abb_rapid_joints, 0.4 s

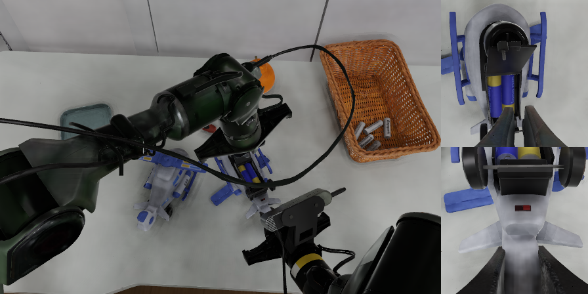R joints 58 119 -18 28 -62 4, 259 -73 61, 72 41 -56, 49 -87 0, 16. L joints -46 119 -101 2 64 -74, 341 -24 171, 15 -16 -98, 48 -85 22, 7. Camera 16 0 761, 48 4 -88, 7 -100 0
T_ROB_R: MoveAbsJ [57.8,118.6,-17.8,28.1,-62.3,4.1], vmax, fine, tool0;
T_ROB_R: g_MoveTo 15.9;
T_ROB_L: MoveAbsJ [-46.0,118.6,-101.1,2.2,63.9,-74.3], vmax, fine, tool0;
T_ROB_L: g_MoveTo 7.3;

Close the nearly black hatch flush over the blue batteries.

T_ROB_R: MoveAbsJ [57.5,117.5,-18.0,28.2,-59.8,3.1], vmax, fine, tool0;
T_ROB_R: g_MoveTo 0.3;
T_ROB_L: MoveAbsJ [-38.4,122.3,-104.5,1.1,61.3,-66.2], vmax, fine, tool0;
T_ROB_L: g_MoveTo 6.7;
